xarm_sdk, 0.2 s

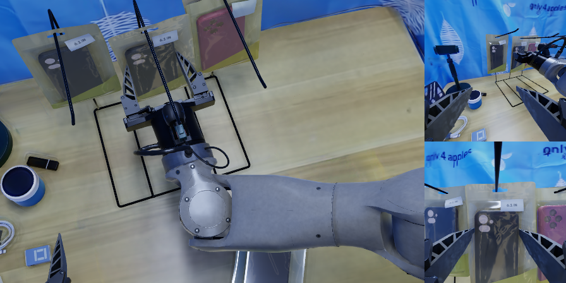R 527 71 210, 96 19 19, 19 -98 0, 75. L 277 269 183, 96 -18 -22, -19 -98 0, 82. Camera 103 37 859, 39 -6 -92, -14 -99 0
right.set_servo_cartesian([526.8, 71.4, 210.5, -1.1, -79.0, -167.8])
right.set_gripper_position(775)
left.set_servo_cartesian([276.7, 269.4, 183.3, 178.7, -77.4, -9.6])
left.set_gripper_position(839)

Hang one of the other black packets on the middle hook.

right.set_servo_cartesian([526.8, 71.6, 210.6, -1.3, -79.0, -167.6])
right.set_gripper_position(850)
left.set_servo_cartesian([276.8, 269.6, 183.5, 178.6, -77.4, -9.4])
left.set_gripper_position(850)
